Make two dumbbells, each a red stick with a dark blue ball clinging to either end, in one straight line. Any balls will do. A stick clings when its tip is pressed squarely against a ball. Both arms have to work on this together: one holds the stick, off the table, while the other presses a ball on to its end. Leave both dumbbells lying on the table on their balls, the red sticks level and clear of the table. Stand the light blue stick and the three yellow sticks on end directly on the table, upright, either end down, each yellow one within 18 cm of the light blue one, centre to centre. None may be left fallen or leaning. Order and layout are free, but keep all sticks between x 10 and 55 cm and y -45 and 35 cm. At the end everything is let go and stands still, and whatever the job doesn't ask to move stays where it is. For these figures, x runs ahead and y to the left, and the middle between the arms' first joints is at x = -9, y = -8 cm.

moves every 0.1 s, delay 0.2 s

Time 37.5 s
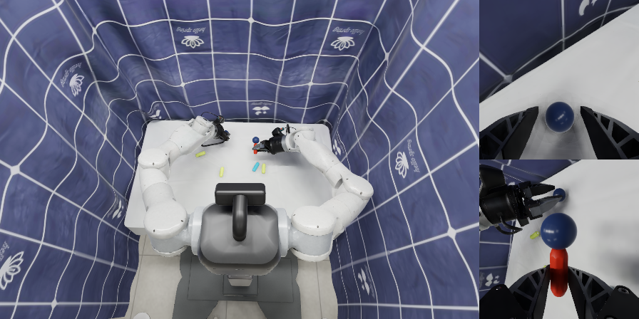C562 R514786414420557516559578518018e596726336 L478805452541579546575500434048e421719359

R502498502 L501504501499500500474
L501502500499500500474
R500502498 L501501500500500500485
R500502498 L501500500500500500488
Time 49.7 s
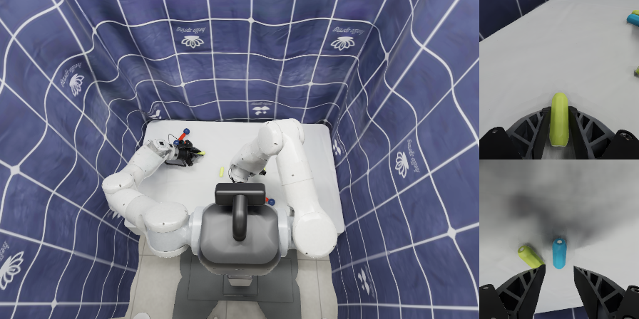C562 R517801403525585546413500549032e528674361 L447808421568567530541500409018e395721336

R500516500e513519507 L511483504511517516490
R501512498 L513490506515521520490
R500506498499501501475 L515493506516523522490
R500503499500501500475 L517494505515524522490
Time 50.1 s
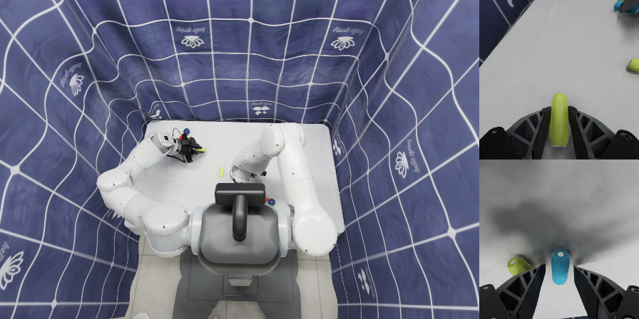C562 R518808405525585546412500548032e531680364 L449801423559576527521518404018e393716337

R499502499500500500487 L517495505515524522490
R499502498500500500491e508504502 L516497506515524522490e508498510
R498496498499500501491e511499502 L517497505515524522490e509499510
R499490498499501502491 L518498505515523521490
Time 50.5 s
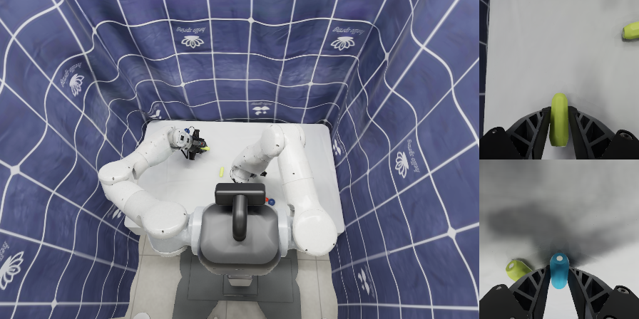C562 R518808405526585546413500549018e532681364 L453800426540587528477539411018e395712342

R497482503497504507490 L517499504515524522490
R494478506493507512490 L516500504515524522490
R493481512490513520490 L516501503515524522490
R492487515487517526490 L516502503514524522490
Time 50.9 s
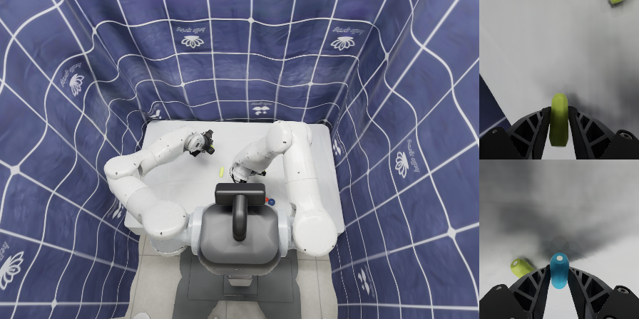C562 R516805403521590540414497552018e538679364 L459799429521590538436542436018e399710347

R493491517486519528490 L516504503514524523490
R494494516486519528490e556520497 L515504504515524523490
R494498513485519527490e550529495 L515506503514523522490e515504510
R496501512484519527490 L514506503513522521490e515506509
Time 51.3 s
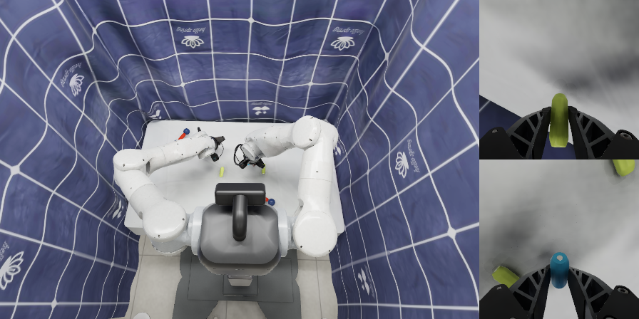C562 R510800408491598518432481571017e556678364 L464799432507584554407526472018e405709352

R495503512484518528490 L511507499508515515490
R496504511484518527490 L507506498505510509490
R496507510483518526490 L504502500503505504490
R495509509483518527490 L502502499
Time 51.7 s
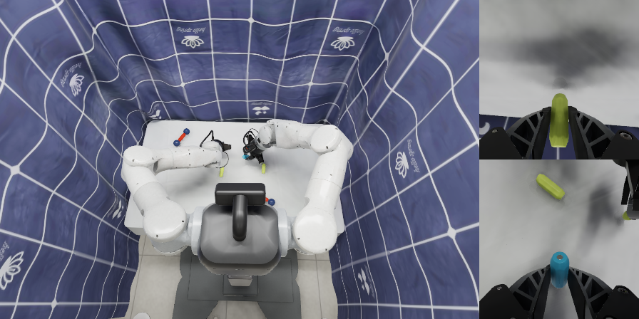C562 R505798413453588503462477590017e571690362 L469800433502575566400503500018e410710356

R495512507484517526490e506553489 L501501499
R496514505484516524490
R498514501487512517490
R499514498492507510490
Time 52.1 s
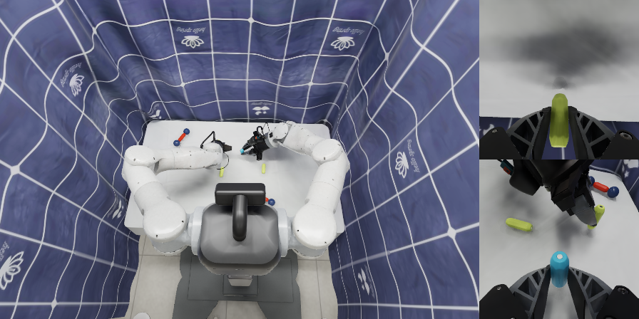C562 R500797418422563501493490599017e574707360 L469801433502574567400501502018e410710356

R498507497496502505490
R501505497
R501502498
R501502498
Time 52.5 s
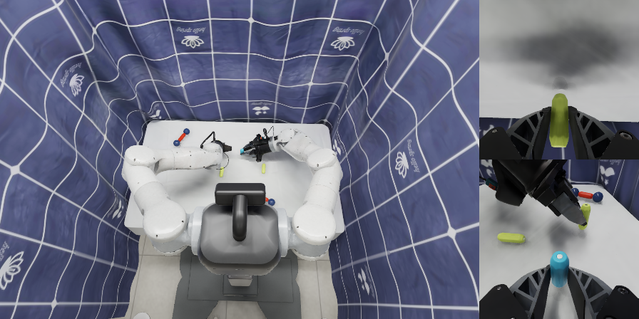C562 R499800419414551503503500600017e572717357 L469801433502574567400500502018e410710356

R501502497
R501502498
R501501498
hold
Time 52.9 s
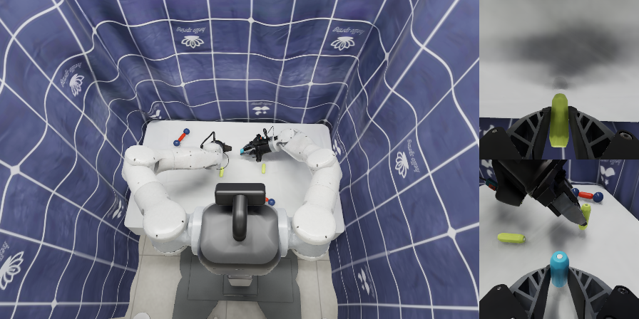C562 R499800419414551502503500600017e572718357 L469801433502574567400500503018e410710356

hold
hold
hold
hold
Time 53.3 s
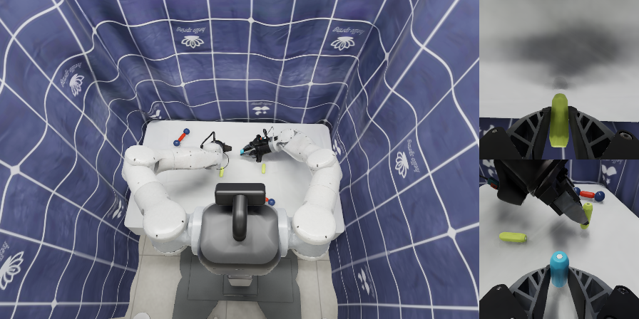C562 R499800418414551502503500600018e572718357 L469801433502574567400500503018e411710356

R501507501 L500507500
R503514501 L500513500
R500514498 L499512500
R497509497 L499508500
R497504499499500500516 L499504500500500500516
R499502500499500500516 L499503500500500501516
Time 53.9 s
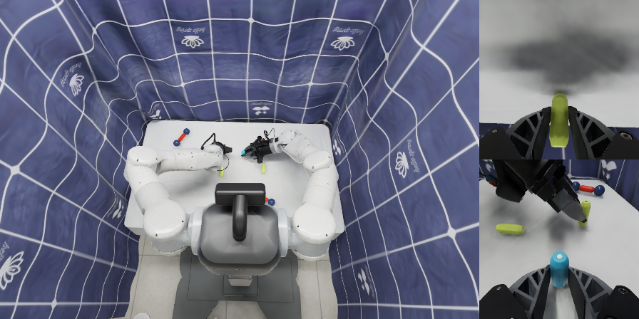C562 R501804419415552502503500600018e569721357 L470804433502574567400500503018e412712357

R499500499500500501512 L499501501500500501512
R498500499
R502495499 L498495498
R505490499 L498490496
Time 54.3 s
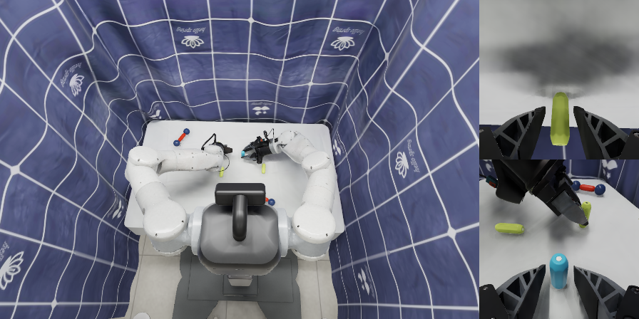C562 R500805419414552502503500600032e569721357 L470805433502574567400500503032e412712357

R514479500500503499500 L499478490
R520471499500505499500 L499470484499500500500
R523474496500516499500 L503473472497502499500
R523483492500526499500 L505479461495504499500
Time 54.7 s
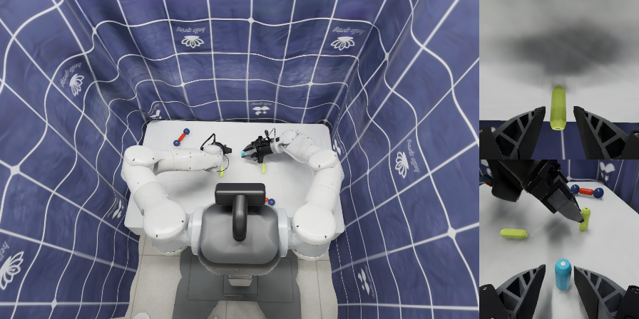C562 R502800417414552504505502600032e576717355 L469800429501575567400499503032e409709355

R522490482499530499500e555487459 L506492451492505500500
R521494482499533499500e546498456 L506502447492505501500e485503486
R519499478498534501500 L506511447492506501500e488510487
R518505475497535500500 L507516449491505500500
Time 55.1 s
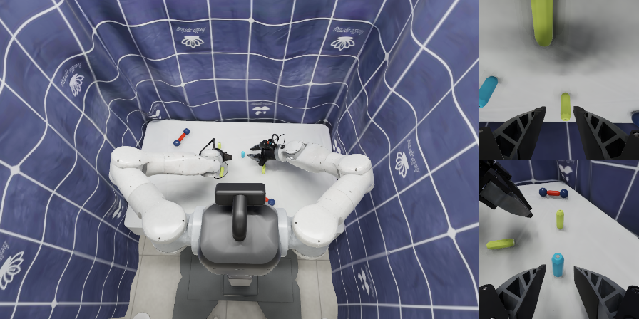C562 R510794416424554536543500590032e595708345 L471793413505580560400499508032e402705352

R515505476497535500500 L504514464494503500500
R512506476497533500500 L502511476496502500500
R511510475497533500500 L500506489
R509511475498533501500e487536497 L499502497
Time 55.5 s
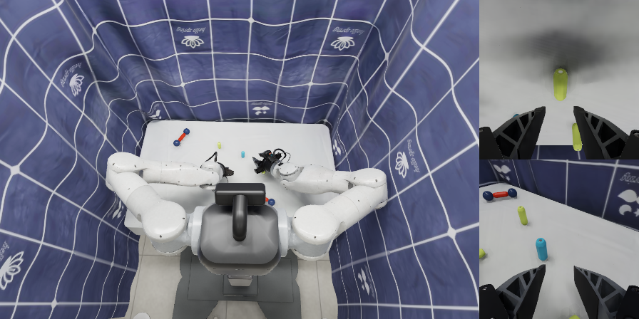C562 R519794409454555570583500555032e603712335 L474798395508585552401500515032e399707348

R505514474497531501500e480541499
R505519472496531501500
R499515478497521501500
R495510486498512501500
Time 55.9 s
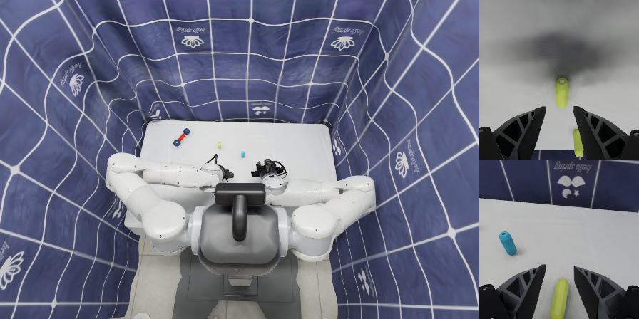C562 R527797402495555583600499507033e598723334 L474799394508586551401500515032e399708348

R498505494499506501500
R496502497e498506496
Re500504496
R500502498
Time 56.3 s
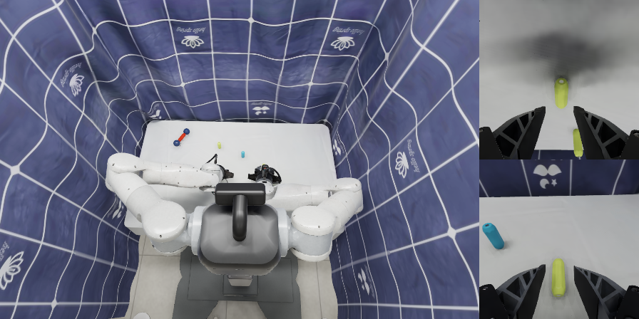C562 R526800398508557582600500490033e592731336 L474799394508586551401500515032e399708348

hold
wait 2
R501509504 L500509502
R501518509 L499519504
R501520509 L500522504
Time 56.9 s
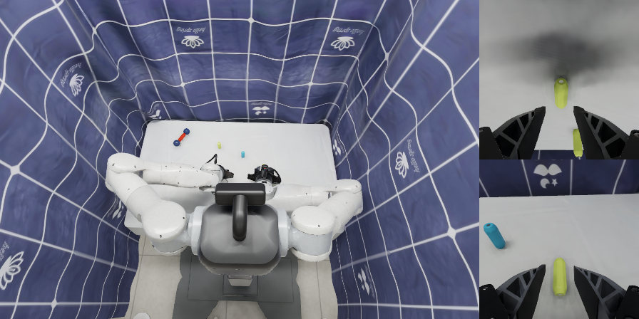C562 R526801398508557582600500490033e592732335 L474800394508586551401500515032e399708348

R500518507 L501520504
R500513505 L502513503
R500509503e498507495 L501508502
R499505501500500500475e499507494 L501504501500500500475
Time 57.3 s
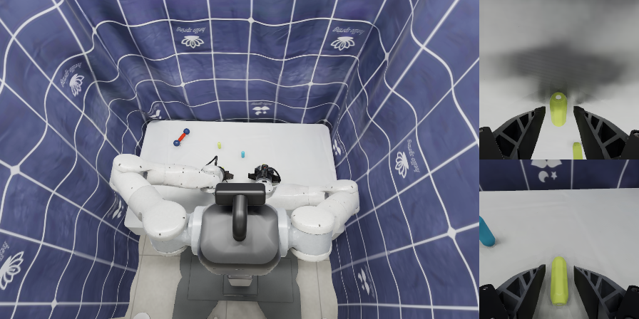C562 R527807402508557582600500490033e590734335 L473808396508586551401500515032e401711349

R499503498500500500475 L501502501500500500475
R499502498499500500486 L502500500500500500487
R499501499499500500490 L502500500500500500491
R499495499499500500490 L501494500500500500491
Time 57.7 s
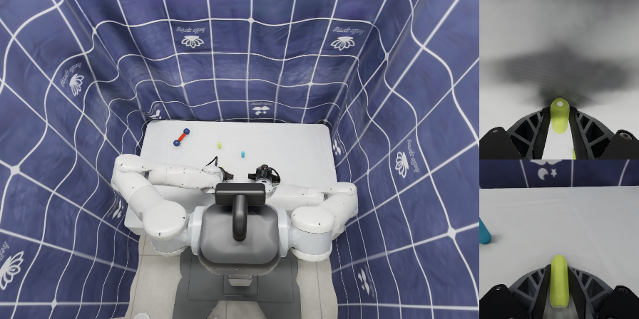C562 R527809402508557582600500490018e589735334 L473809396507586551401500515018e402712349

R499489499499500500490 L501488500500499499491
R497481499495504505490 L501481501493495496490
R495477498489508509490 L501479501487491493490
R490480497483512514490 L503483506482485488490
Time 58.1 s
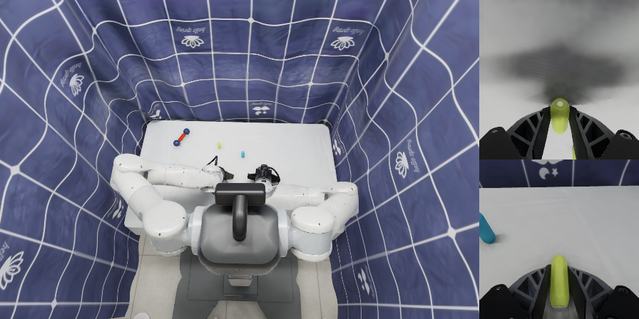C562 R526807401508560580599501489018e590734334 L473807395507588548401501513018e401711349

R487487495478516518490e498500502 L503492504476481485490
R485490494477517520490e496503502 L500494507474480485490e497504495
R483495490476517520490 L499495507474480485490e499507497
R485497491475517519490 L499497505473479485490
